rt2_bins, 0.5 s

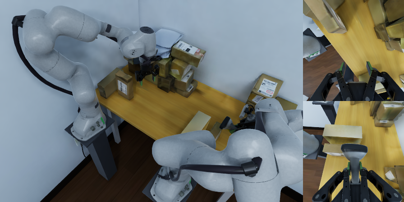R 348 -427 169, -2 62 -78, 99 9 5, 32. L 302 114 237, 0 2 -100, 89 -46 0, 76. Camera -408 -445 1113, 52 39 -76, 60 -80 0

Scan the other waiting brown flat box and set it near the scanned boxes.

0 128 128 128 128 128 128 254 130 177 133 128 129 163 33
